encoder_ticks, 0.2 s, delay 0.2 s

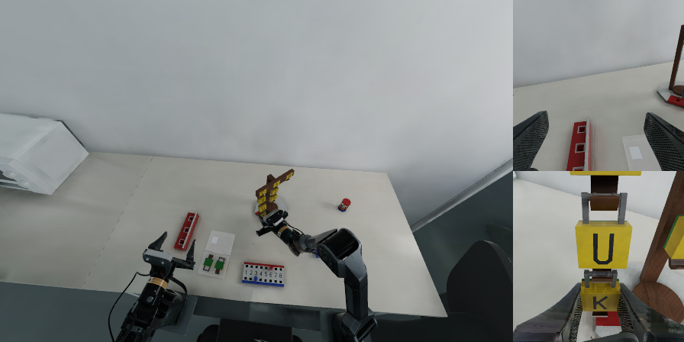R joints 37 124 -45 -5 -50 2, 379 10 68, 69 63 -36, 68 -74 0, 33. L joints -6 1 1 23 17 -16, 177 294 212, 98 -8 -17, -10 -98 -15, 100. Camera -56 18 917, 63 4 -78, 10 -100 2
2474,3455,1532,1986,1474,2067,33,1985,2061,2057,2314,2239,1864,100

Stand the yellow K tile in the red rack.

2473,3449,1540,1991,1460,2064,25,1985,2061,2057,2314,2239,1864,100
